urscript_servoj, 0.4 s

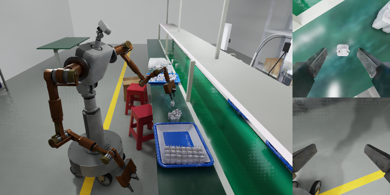R joints 115 -88 -68 -78 11 51 -7, 605 -443 -190, 49 -2 -87, -1 -100 1, 84. L joints 34 76 -69 -101 -22 103 -31, 698 343 99, 35 -8 -93, -21 -98 1, 51. Base. Head 48 45. Camera 922 -1165 857, -28 85 -45, 95 31 0
servoj([2.0032, -1.5389, -1.1946, -1.3577, 0.1901, 0.8910, -0.1245]) # right
rq_move(1) # right
servoj([0.5918, 1.3243, -1.2096, -1.7633, -0.3759, 1.7915, -0.5382]) # left
rq_move(101) # left
set_base([0.000, 0.000, 0.0000])
set_head([0.8375, 0.7870])

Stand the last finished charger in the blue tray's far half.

servoj([0.6505, 1.3340, -1.1916, -1.6710, -0.3337, 1.6496, -0.5167]) # left
rq_move(98) # left
set_base([0.000, 0.000, 0.0003])
